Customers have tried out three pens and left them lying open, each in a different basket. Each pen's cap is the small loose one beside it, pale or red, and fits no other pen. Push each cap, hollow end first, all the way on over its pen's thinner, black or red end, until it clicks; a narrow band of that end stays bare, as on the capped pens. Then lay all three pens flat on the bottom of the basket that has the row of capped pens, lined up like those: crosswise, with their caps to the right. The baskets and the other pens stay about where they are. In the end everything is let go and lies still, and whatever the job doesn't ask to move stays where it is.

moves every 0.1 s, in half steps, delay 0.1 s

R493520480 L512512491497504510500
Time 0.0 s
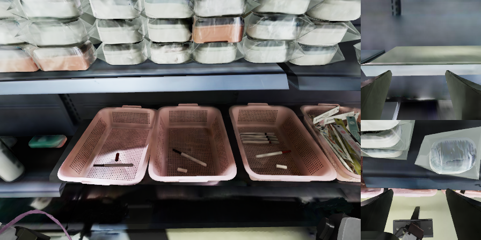C541 R588532324504556583600499496087 L350552325503550586400502502087

R483542460 L523522482496510519500
R476550448500500497500 L535526476493514530500
R467550453508496496500 L541522471492518541500
R468558466511494496500 L549522471493522547500
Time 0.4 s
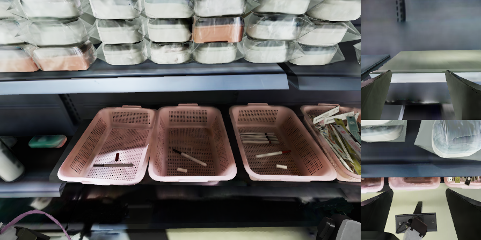C541 R585541316506559581600500492087 L354557323505553585400497507087

R473552480510494497500 L541520478494520542500
R482558497510494500500 L542526484492522544500
R493564510511494498500 L545530486493526547500
R493556510509494502500 L538522489493522540500
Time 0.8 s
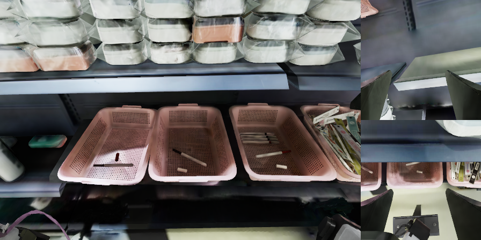C541 R583553314506554584600498494087 L362562321505556583404481519087

R495558514509494502500 L536522492493522540500
R497562520513494500500 L535524496495524541500
R497562518512494501500 L536524499494522538500
R490566510510496503500 L536522502494524538500
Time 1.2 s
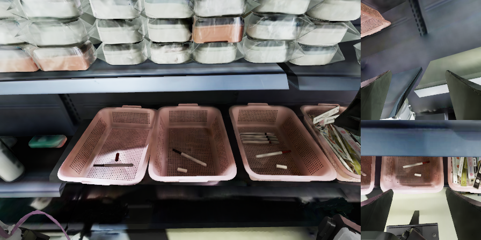C541 R584564317506550586600497494087 L368567320504559581410467529087

R485568507512494501500 L538522506494526538500
R483572503510496503500 L540522510494526535500
R480572497512496504500 L540520510494526535500
R475574494514496505500 L539518511494526535500
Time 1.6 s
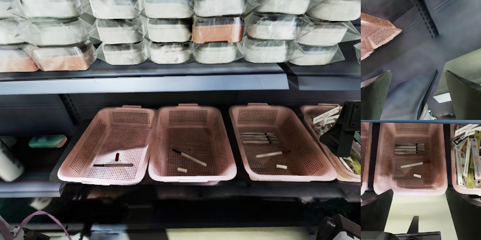C541 R584578317506546588600497495087 L374571322505562579420455540087

R473574493515496503500 L539518511494526535500
R482570507516496502500 L539520511494528535500
R493570520518496503500 L540520510494528535500
R499566522514498505500 L536518509495526534500
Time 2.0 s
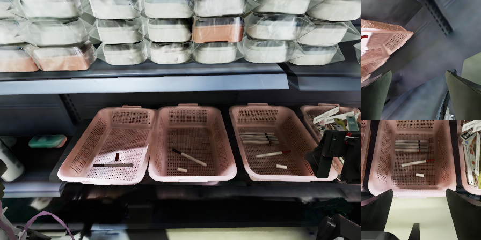C541 R582591318505538592600496496087 L381574324506564576433446551087

R505562531509498504500 L540518510494528538500
R509554542510494503500 L546520509495532541500
R508554546508496503500 L551522508494536545500
R508556543503498502500 L548524506493536547500
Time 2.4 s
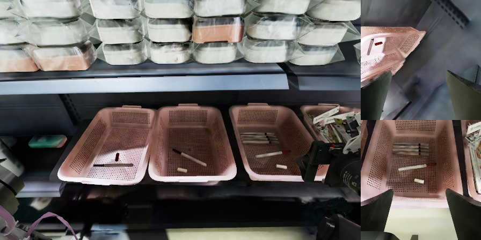C541 R584601325503532595600496498087 L389577326507567574453437562087

R498556543496498505500 L545524503493536547500
R499558539490500507500 L540524500495532544500
R501548526487504508500 L526518499497524535500
R495536514478508506500 L524518498495522534500
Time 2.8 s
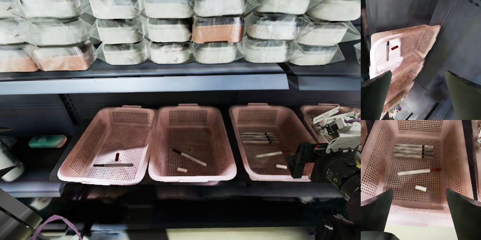C541 R583609332498533594600498502087 L398581327506570571477432569087

R487524510475506504500 L521520498495524534500
R489512512473508503500 L522520497496522532500
R503486512488510499500 L511512498498516526500
R507470510492510497500 L508510499499514522500
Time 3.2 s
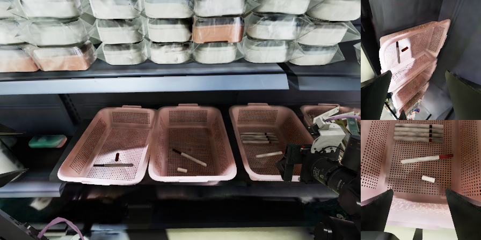C541 R579616332497549587600501503087 L402584327505572569493431572087

R505468506492508497500 L506510499499514522500
R501468506491506496500 L510512497499514522500
R500468507491506496500 L510510497499514522500
R498468506491506496500 L510508500501514523500
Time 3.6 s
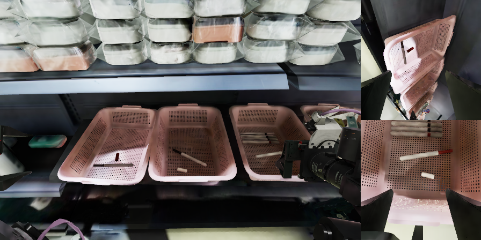C541 R579615331499556583600500501087 L405586327504573568502432573087

R500470507492506497500 L507508500500514520500
R503470510 L503506500501510516500
R504472511 L498502499500506513500
R503474510506502499500 L497500500502504511500
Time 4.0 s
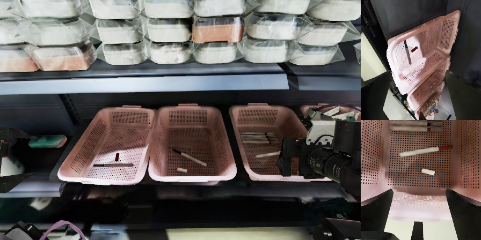C541 R579614330502561579600499499087 L406587326504574568508432573087

R500474510 L497498500502504511500
R500474510 L497498500501502508500
R500480507 L496498502501502508500
R499488504 L497498500501502506500
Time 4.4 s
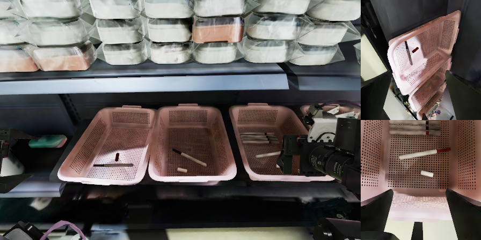C541 R579612331502559581600499499087 L406587327502573568510432573087

R499496502
hold
hold
hold
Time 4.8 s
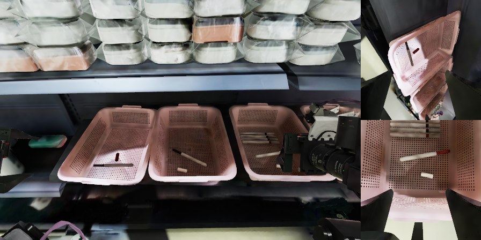C541 R579611331502559581600499499087 L406587326502573568512432573087

R503508517503506500485 L518506506504512511500
R507516535506510499485 L538512513508522523500
R511526543506516499476 L552516514510530530500
R514546535500520500484 L552518511512528531500
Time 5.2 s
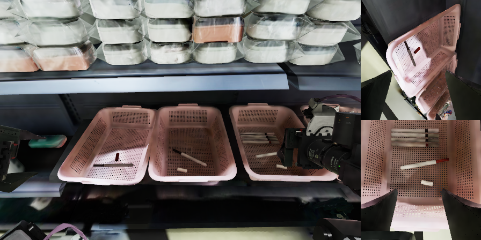C541 R579609338504553585600498496066 L412588328502570572529431566087

R516556532496526505475 L546520509510526530500
R521558535494532508484 L544524508509526529500
R522552531492540514476 L540522510510524530500
R524546525491544518484 L537522510512524531500
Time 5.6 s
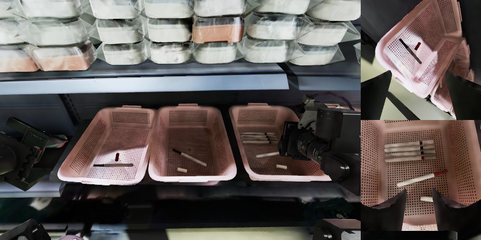C541 R580616347513554583599501484036 L422591330504563577554433552087

R520526520496548519491 L535522513511524533500
R518504523505550521500 L531524515511524533500
R518494526506552522500 L527528517509524534500
R522494524503552522500 L524530518508524536500
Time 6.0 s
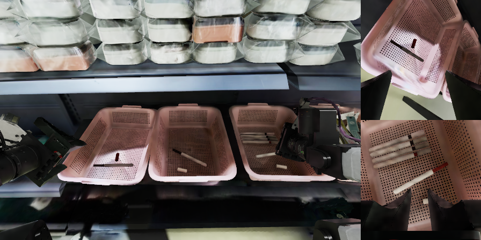C541 R581620351525560576592509462027 L430594332510557582573440533087

R525496523501552523500 L521532518506524539500
R525502521501552523500 L520534517506524542500
R518504516505552521500 L518538513502522544500
R514506508507552520500 L516540509500522547500
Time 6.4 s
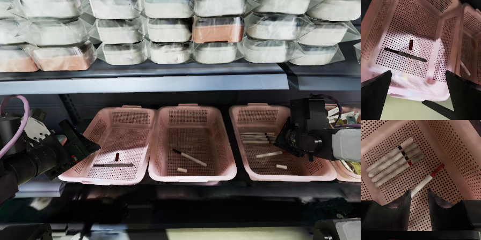C541 R583620355536565567579518441027 L437599334514554583588454515087

R510512503507552520500 L515534506497522548500
R513516500507552520500 L513532502497520548500
R520522503500550520500 L511526498497520548500
R525524506497544518500 L507518498500516544500
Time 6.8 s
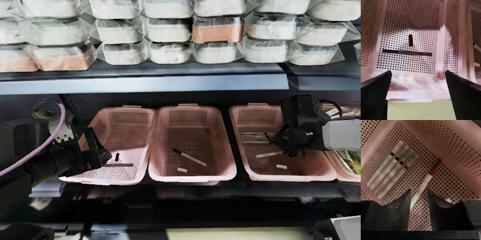C541 R583623356543570557560524424027 L442604333515558580597475500087

R524518511498536513500 L500512500501512536500
R525516506497530510500 L496504502501508528500
R526514502497526508500 L494500501501506523500
R526514502495522506500 L500496500500506520500
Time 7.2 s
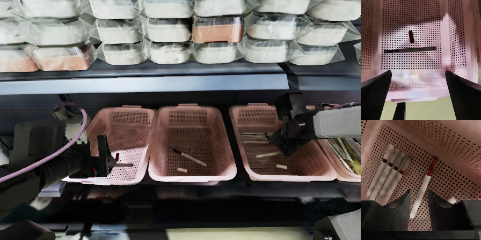C541 R584625358546575548547525416027 L444607332513561579599491491087

R526514502494520505500 L500494500501504518500
R524514501494518505500 L502492501503504517500
R522516501494516505500 L502488501503504517500
R518512499496512505500 L498488503502502511500
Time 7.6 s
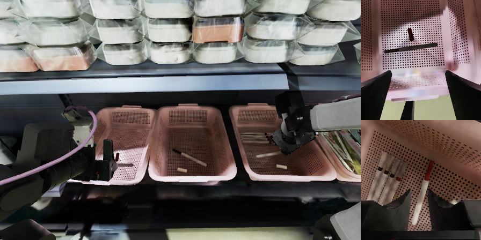C541 R586627359547578541540523411027 L445609331512562578599499486087

R514508498499508502500 L496484505502500507500
R511506496 L495482506
R509506494 L497482508
R509506494 L498482506
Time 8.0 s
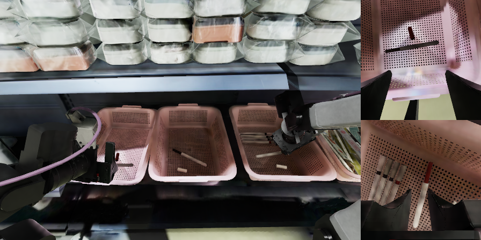C541 R587628360547578540538524410027 L445609331511562578599502484087

R509506494 L498482506
R509504494 L498482506
R506504495 L499488504
R505504496 L500494503
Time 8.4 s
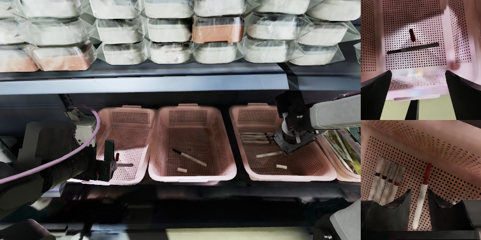C541 R588628360548578540537523410027 L445607331510561579599502485087

R502504497
R502504497
R500502497
R501502496
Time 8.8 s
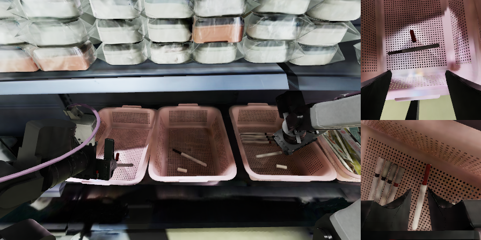C541 R588628359548579539536523410027 L444607332510561579599503486087

hold
hold
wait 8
R500516503497500500500 L514500505500502493487
R499534504492500501500 L528498509501504486487
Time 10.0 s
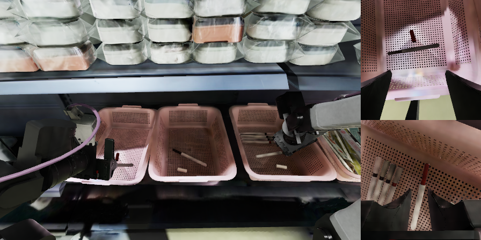C541 R588628359548578540536524410027 L445607332510561578599503486082

R500542500487500500500 L542496514503506480481
R498536499489500502500 L549496511502508477488
R500514507 L551500508501510476481
R498510506 L552502504499510474487
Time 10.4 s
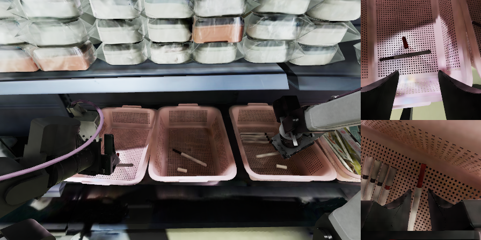C541 R588633359548580536536519409027 L450605335517558580599494484058

R499510504 L552504501499510474480
R499510504 L551508498498512476487
R499510504 L549512494495512476493
R498510503 L546516492495512476500
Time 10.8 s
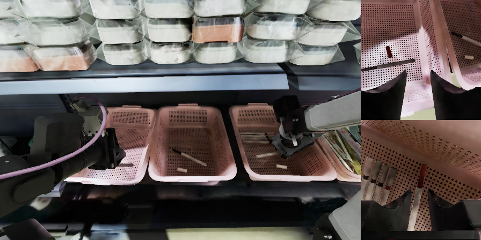C541 R588633359548580536536519409027 L458602337527552581596482480038

R498510503 L544516490495512476500
R498510503 L541518488494512478500
R498510503496500502473 L540518487494512478500
R498510503496500502473 L540518487494512478500
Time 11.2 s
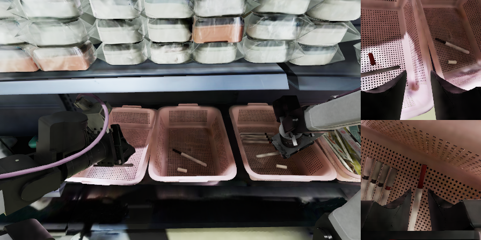C541 R589634359549580535536519409012 L465600338536547580592471476038

R495508504498500503489 L538518486494512478500
R495504504498498503491 L538514486495512479500
R493476502506498502491 L539512484495512479500
R493446502512498501491 L542510484494512481500
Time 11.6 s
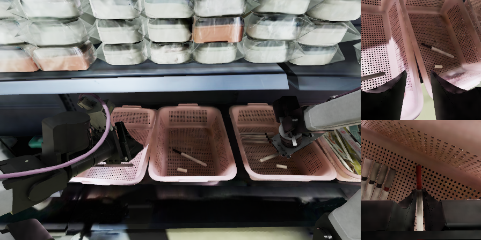C541 R589634359549580535536518408010 L471597339545541580587460472038

R485434497525494503491 L543512482493514482500
R474428495538488509491 L546512482493514482500
R466442485542484511491 L551510481495516484500
R459452477539480511491 L554510480493516485500
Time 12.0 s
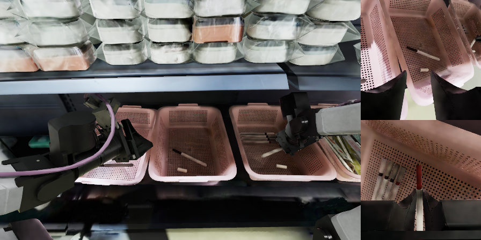C541 R588623358547573550536536414010 L478595338553535577581451467038

R457456474537476510491 L556514482492516487500
R456454472539474511491 L557510483494516488500
R459452472539472511491 L560506487494514488500
R459450472538472513491 L563500489494514488500
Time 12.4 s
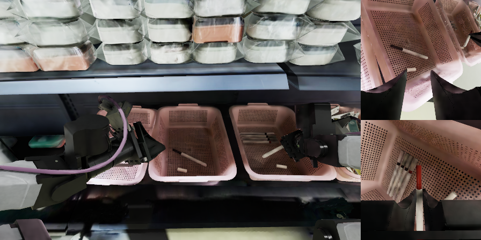C541 R583615353539561570541557428010 L487597336560535572576446463038

R455446477536470512491 L562498496494514491500
R451440482535468513491 L560500500494514491500
R433442490530466513491 L556502502494512491500
R418448494526462512491 L554504500493514492500
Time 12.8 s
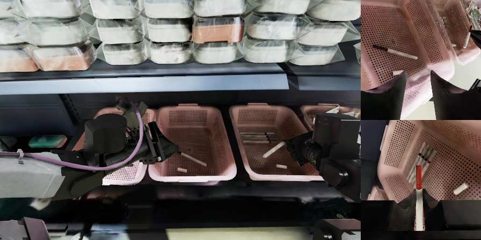C541 R578604350527545585544573447010 L497598337565535568572442461038

R422466495516466509491 L543502499495512494500
R412480497511468508491 L540500503495512494500
R406488500507468508491 L542500504495512494500
R407490501507472508491 L542500504495514494500
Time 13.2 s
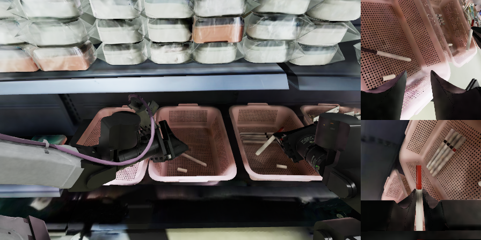C541 R564598349509538592549579463010 L503599339568536564569439461038

R414500501504476505491 L542500504495514494500
R413506503502478504491 L544498505495516494500
R417512501500478503491 L541498505495514494500
R419514502499478502491 L541496505494514495500
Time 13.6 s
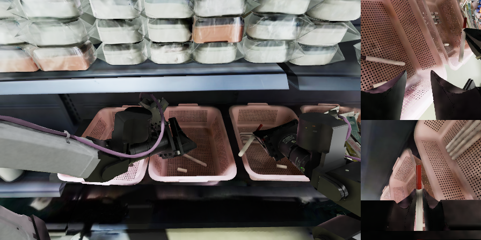C541 R550599350495536593552580472010 L509599341571537560567437460038

R419510505500478500491 L540496507494514495500
R422508505498478499491 L538496509494514495500
R445498504500484500491 L524502501492512497500
R448480509504488501491 L518504499492512497500
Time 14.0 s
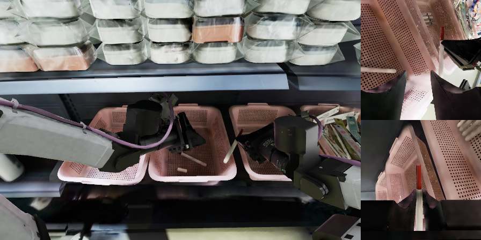C541 R539605349486540590557578474010 L515598343574537556563435459038

R448468514508488503491 L516502499494510498500
R447468515508486503491 L517502500494510498500
R455468514508488503491 L514504501496508499500
R457470511506488502491 L510504500496508499500
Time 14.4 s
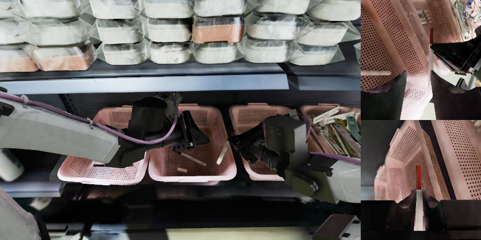C541 R534605350482540590559578477010 L518597344577537553561433458038

R460470510506488502491 L507506500496508499500
R461468509508490503491 L507504500496508499500
R461470509508488503491 L506504502496506499500
R461470509506488502491 L503504502496506499500
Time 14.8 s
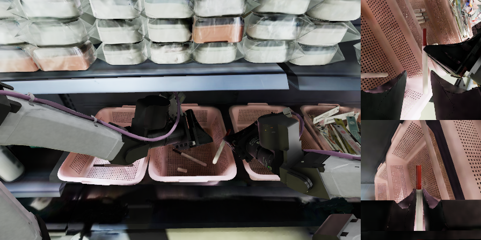C541 R531605351480540589559578479010 L520597344578538550560432458038

R466470509506490502491 L503506502496504499500
R468470506506490502491 L499506502
R475472504506490502491 L497508500
R478470503506492502491 L497506500
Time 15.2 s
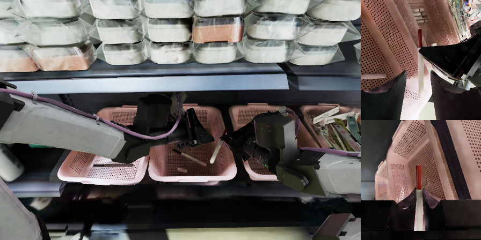C541 R529605351479541589560577479010 L521597344578538550560432458038

R478470503506492502491 L496506502
R478470503508492503491 L496506502
R482478501506492502491 L496504502
R488488499502494501491
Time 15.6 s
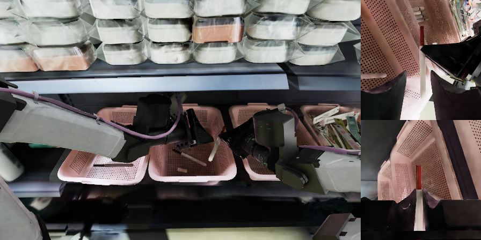C541 R528603352477539589560578482010 L520597344579538549559431458038

R490488500
R494492501
hold
hold
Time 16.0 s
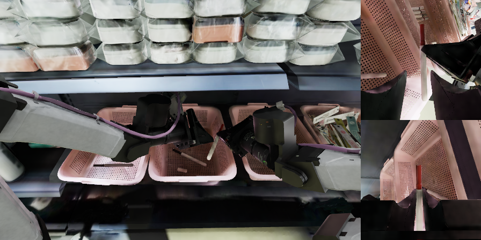C541 R526601352475538589559579484010 L520597344579538548559431458038

hold
hold
hold
hold
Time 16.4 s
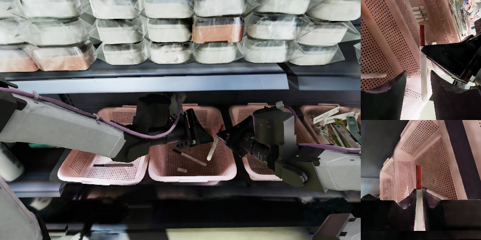C541 R526601352475538589560579483010 L520598344579538548559431458038

L512504497499498502500
L524504495
L529504494496496502500
L530502493
L525502493
L521506495
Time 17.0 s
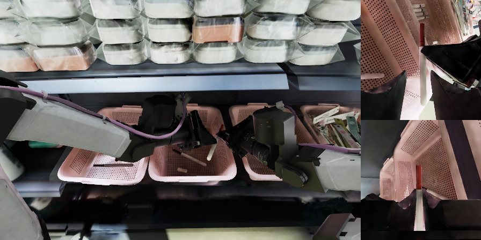C541 R526601352475538589560579483010 L523599344578541548560431460038

L521506495
L522504494
L522498497504496495500
L518494499504496495500
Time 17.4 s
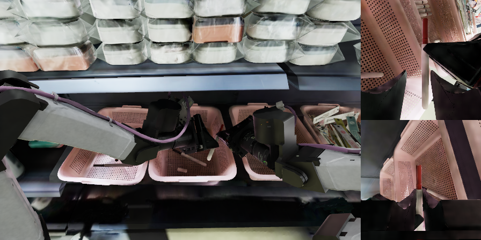C541 R526601352475538589560579483010 L525602343578542548561431461038

L513492500
L510490500
L511488498
L511488498
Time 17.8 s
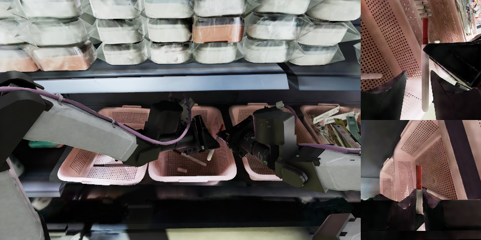C541 R526601352475538589560579483010 L525603343577542548561431461038

L511488498
L508492499
L504494501
L502498501500500500462
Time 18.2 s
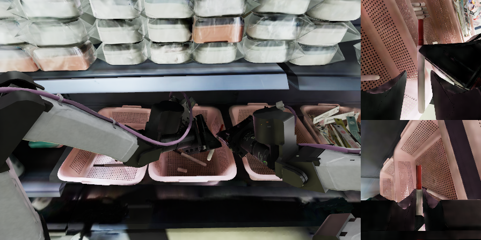C541 R526601352475538589560579483010 L527601343577540549561431461038

L502500501502500501462
L501500498502500501483
L497504500500500503490
L497504500500500503490
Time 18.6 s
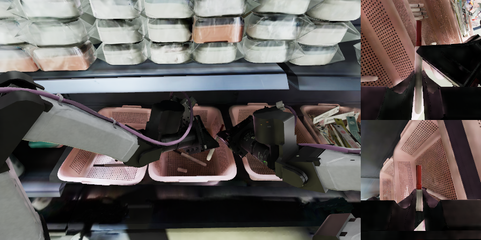C541 R526601352475538589560578483010 L527601343578539549560430460010

L499502502500500503490
L499502502
hold
L497504500
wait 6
R498500499500500500517
R498500499500500500517
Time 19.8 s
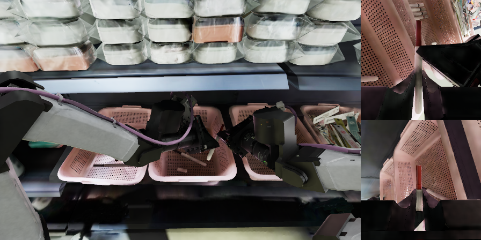C541 R527601352475538589560579483012 L527601343578540549561431460010

R500500500500500500514
hold
L502498497
L502496497
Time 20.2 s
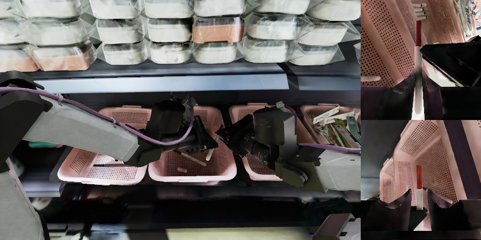C541 R527601352475538589560579483026 L527602343577541550562432460010

R506496495 L502496497
R513490490 L502498497
R524480481
R531476475
R547482470510492490500
